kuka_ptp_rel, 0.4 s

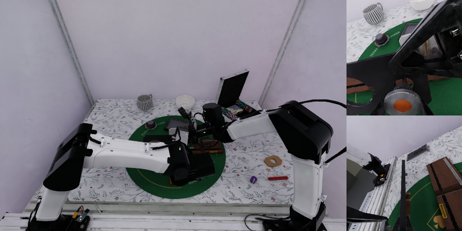R joints 38 115 65 28 -62 11, 284 9 150, -20 96 -19, 86 8 -50, 6. L joints -78 124 99 -59 -60 -64, 234 10 135, 86 13 -49, -1 -96 -27, 39. Camera -167 -1 655, 76 2 -65, 2 -100 0

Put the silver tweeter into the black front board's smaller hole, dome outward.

R: PTP_REL {A1 -0.03, A2 0.00, A3 0.00, A4 0.00, A5 0.05, A6 0.00}
R: GRIP(0.0)
L: PTP_REL {A1 -0.02, A2 0.60, A3 1.01, A4 -1.36, A5 0.09, A6 -1.01}
L: GRIP(32.3)
